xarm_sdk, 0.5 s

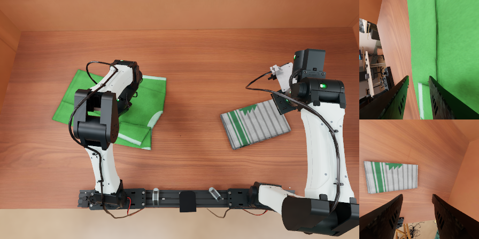R 299 -322 240, 34 -28 -90, 29 -88 38, 58. L 298 295 65, -38 56 -74, 68 -36 -63, 34. Camera 12 12 890, 32 1 -95, 0 -100 -1
right.set_servo_cartesian([298.7, -321.6, 239.8, 157.1, -12.4, 23.2])
right.set_gripper_position(541)
left.set_servo_cartesian([297.6, 294.5, 64.6, -139.4, -14.0, 50.3])
left.set_gripper_position(317)

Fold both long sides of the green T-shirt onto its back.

right.set_servo_cartesian([298.8, -321.6, 239.5, 157.1, -12.4, 23.2])
right.set_gripper_position(548)
left.set_servo_cartesian([305.8, 286.7, 127.8, -146.8, -12.8, 51.7])
left.set_gripper_position(393)
